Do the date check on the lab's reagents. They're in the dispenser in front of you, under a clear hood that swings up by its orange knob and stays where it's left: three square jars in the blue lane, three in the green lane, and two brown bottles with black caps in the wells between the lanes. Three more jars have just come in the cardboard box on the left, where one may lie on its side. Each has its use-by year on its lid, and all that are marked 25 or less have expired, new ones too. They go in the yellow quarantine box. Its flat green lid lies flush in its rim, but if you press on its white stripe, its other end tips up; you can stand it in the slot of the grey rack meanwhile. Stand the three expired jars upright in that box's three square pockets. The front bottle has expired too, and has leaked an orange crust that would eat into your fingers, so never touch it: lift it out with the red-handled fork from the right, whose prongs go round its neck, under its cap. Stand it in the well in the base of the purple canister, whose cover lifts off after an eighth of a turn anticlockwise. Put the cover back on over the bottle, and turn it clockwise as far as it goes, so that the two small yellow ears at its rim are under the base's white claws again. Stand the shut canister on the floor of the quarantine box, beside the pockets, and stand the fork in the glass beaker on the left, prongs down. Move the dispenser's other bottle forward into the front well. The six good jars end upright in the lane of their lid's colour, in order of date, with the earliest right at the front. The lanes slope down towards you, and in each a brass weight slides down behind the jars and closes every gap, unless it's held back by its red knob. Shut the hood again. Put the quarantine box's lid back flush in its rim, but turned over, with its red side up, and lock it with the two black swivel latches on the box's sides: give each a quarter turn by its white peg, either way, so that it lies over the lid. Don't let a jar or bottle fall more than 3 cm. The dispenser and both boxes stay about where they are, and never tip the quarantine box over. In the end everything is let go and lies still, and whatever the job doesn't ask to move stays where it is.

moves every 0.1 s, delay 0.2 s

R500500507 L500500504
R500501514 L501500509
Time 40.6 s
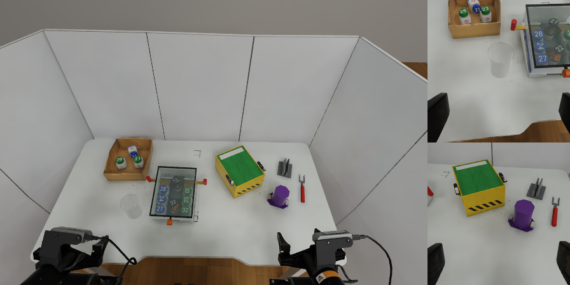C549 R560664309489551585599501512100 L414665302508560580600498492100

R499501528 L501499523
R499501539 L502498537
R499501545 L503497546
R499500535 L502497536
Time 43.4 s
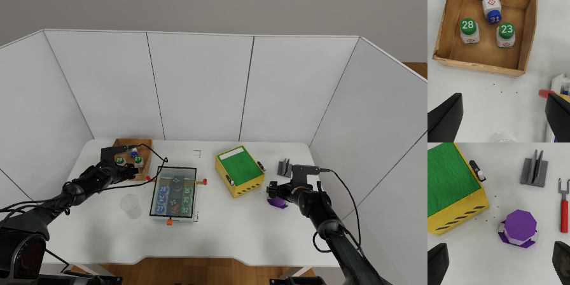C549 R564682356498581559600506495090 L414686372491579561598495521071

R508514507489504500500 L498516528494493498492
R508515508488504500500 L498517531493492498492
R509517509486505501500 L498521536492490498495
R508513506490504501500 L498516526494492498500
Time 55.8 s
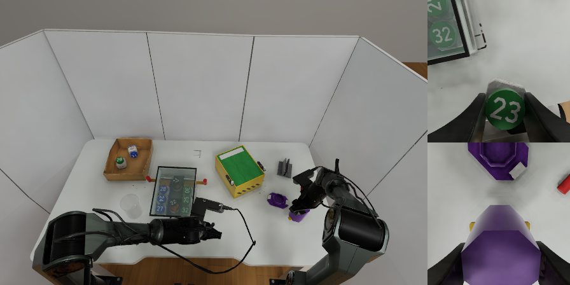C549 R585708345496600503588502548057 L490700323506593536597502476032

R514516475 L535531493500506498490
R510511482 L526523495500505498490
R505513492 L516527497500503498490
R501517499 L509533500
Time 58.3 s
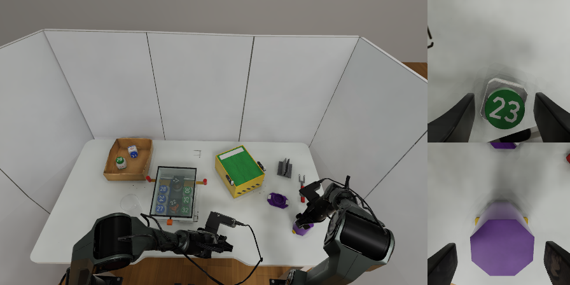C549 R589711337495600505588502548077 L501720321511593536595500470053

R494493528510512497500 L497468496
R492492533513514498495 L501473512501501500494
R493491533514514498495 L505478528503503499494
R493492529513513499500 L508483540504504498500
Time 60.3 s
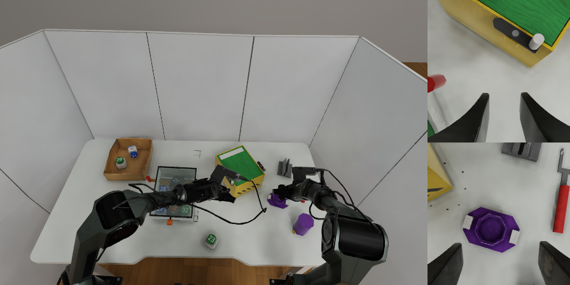C549 R575706364499590544600501498065 L507703364525585547589500454026

R491492513508508505500 L507489532503503497500
R491492512508508505500 L506489533504503497493
R489493512508508506500 L506488537504504496493
R486493513509510508500 L508487543505505496495
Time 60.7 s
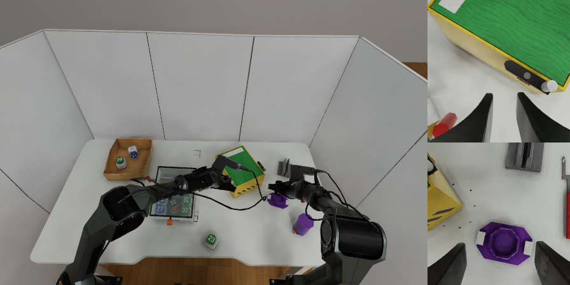C549 R571705368499586551599508488061 L509701376529582550587499450018

R490494510507507506500 L505489532504503496500
R490494510507508506494 L505489533504503496494
R489494510508509507494 L507490536504503496495
R487494511508509508500 L509489540505505496500
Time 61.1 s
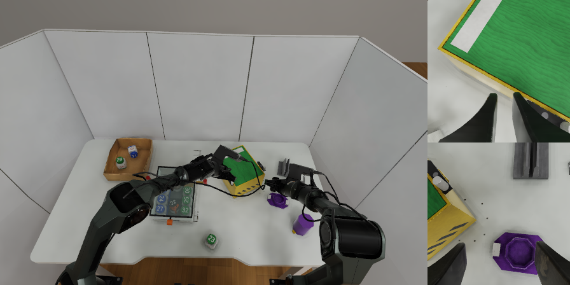C549 R567703371498582557597517480058 L510699387533579551585499447010

R491495509506507506500 L504491531503503497500
R492496507505506506500 L501494527502502498492
R493496506505505505500 L501495523502502499492
R493497505505505505500 L502495521502502499500
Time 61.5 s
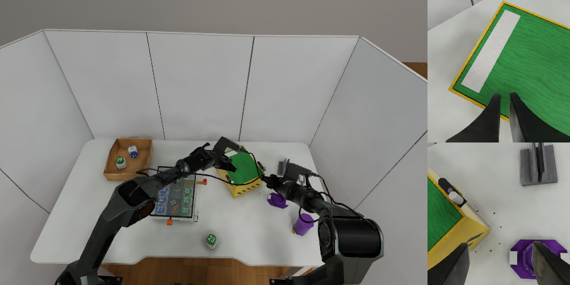C549 R564702373497578563593525473055 L513698397538575553582499443004

R495497505504504504500 L501495518
R496497505504503503500 L500495515501501498500
R496497504503501502500 L500495512
R496497504503501501500 L500495511
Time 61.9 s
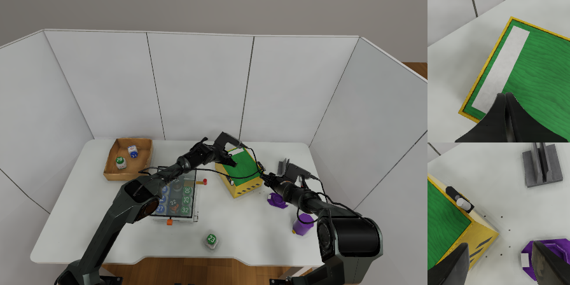C549 R562701374497575566589531468055 L514698403540574554581500441000

R496498504503501501500 L500495511501501498500
R497498504503501501500 L500495511
R497498503503501501500 L500495511
R498498502 L499495508
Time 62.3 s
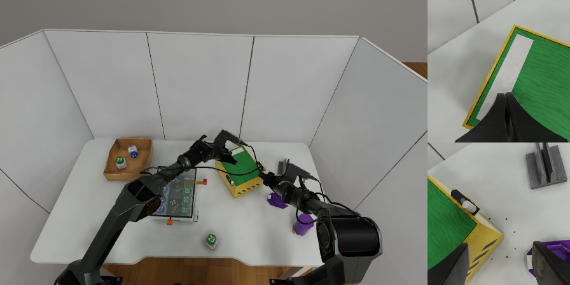C549 R561700375497574568588534467055 L515698407541573555580500440000

R499498502 L498495504
R499498502 L498495502
R500498502 L499495502
R500498502 L499495501
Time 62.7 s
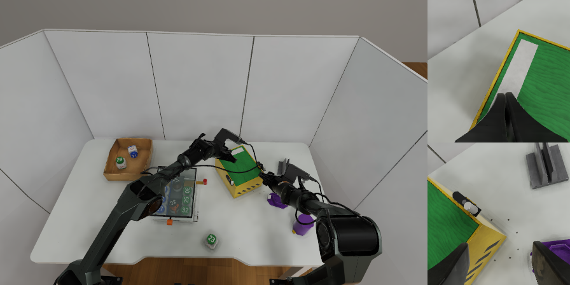C549 R560700375497573568587536466055 L514698409542573555580500440000

R500499502 L499495501
L499496501
L499496501
L499496501
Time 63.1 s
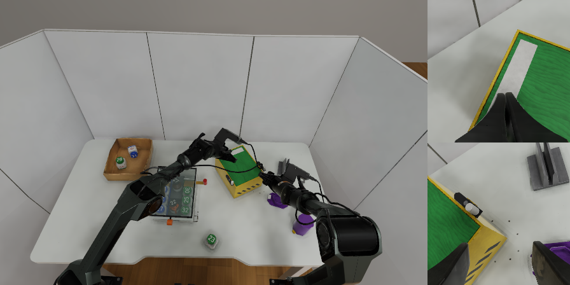C549 R560700376497572569588535467055 L515698408542573554580499439000

L500497501
hold
hold
hold
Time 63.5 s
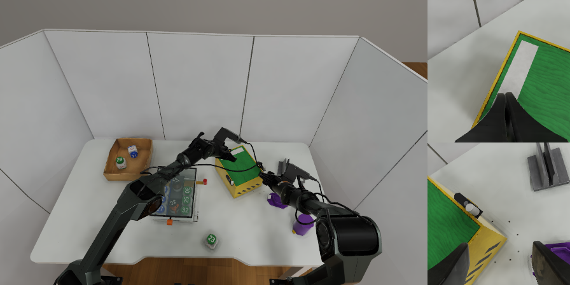C549 R560700376497572569588535467055 L514697409542572554580499440000

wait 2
R493496503503505506493 L498514501
R486493506507509511493 L496527503
R481491507510512516493 L497529503
R480491507510514518500 L498523503
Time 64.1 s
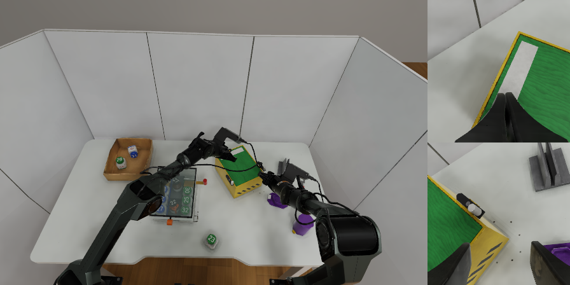C549 R558699377496570571586539467049 L514699409542573554580499439000

R480491505510513519495 L500519502
R481491504510513519500 L501517502
R482493502509513520495 L501517501
R482495501509512520500 L501518501
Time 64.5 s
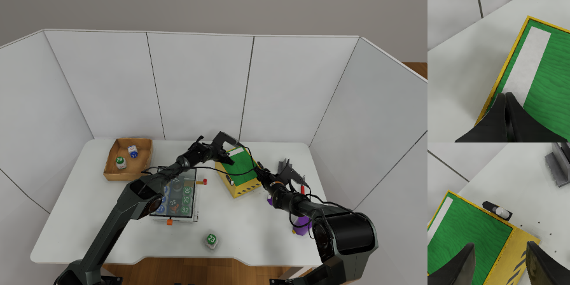C549 R552696379494562579573557461044 L513704409542573554580499440000

R483497498508512521494 L501515500
R483498497508512521500 L500513500
R490499497505509515500 L499512499
R492499497504508513500 L499512499
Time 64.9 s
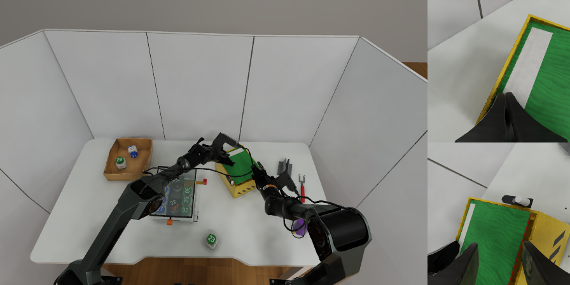C549 R546694379491552585553575460038 L513706410543572555580499440000

R493499496504507513500 L499511499
R492500495504506513500 L500511498
R495501496503505509500 L500510498
R496500496502504508494 L499507499
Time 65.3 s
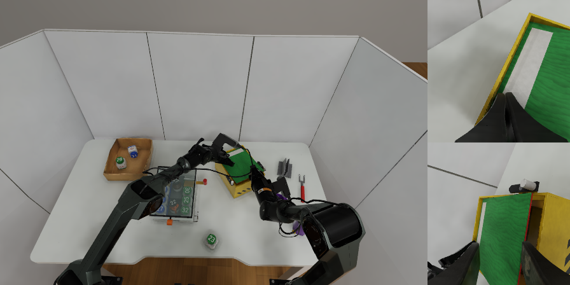C549 R542693378491545589535585461037 L513707410543572555580499440000

R496500496502504508494 L500504499
R495500495503505510500 L500502499
R495500495503505510500
R497500496502504508500
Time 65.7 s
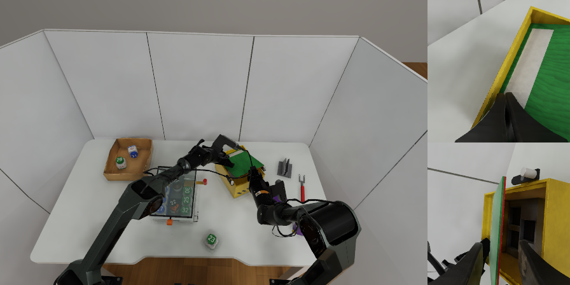C549 R539693377490542590526589462031 L513708410542572555580499440000

R500501497501503504500
R502501498
R503502499
R503502499
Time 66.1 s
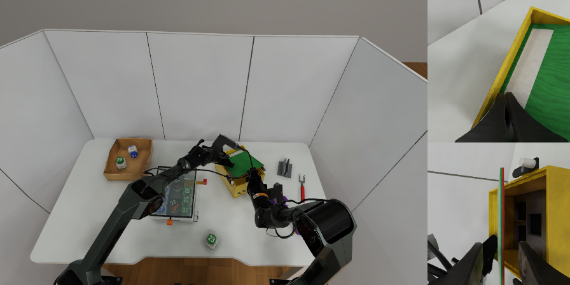C549 R538692376490539592519591464031 L513708410542572555580499440000

R503502499
R502501499
R502501499
hold
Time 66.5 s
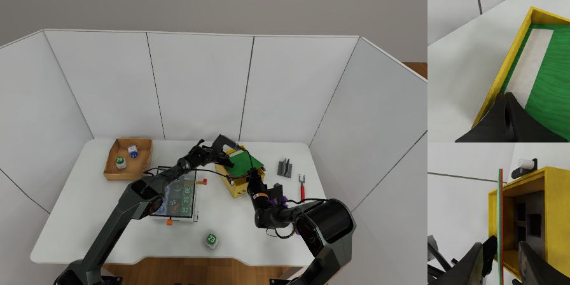C549 R539693376490539592519591463031 L513708410542572555580499440000

hold
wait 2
R499502509
R498505517501500500500
R497506523
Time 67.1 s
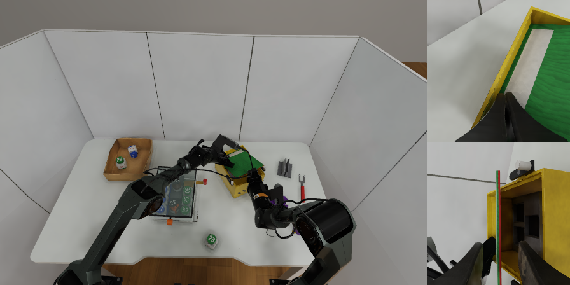C549 R539694376491540591519591462031 L513708410542572555580499440000

R496504525
R496503526
R497503525
R498501518
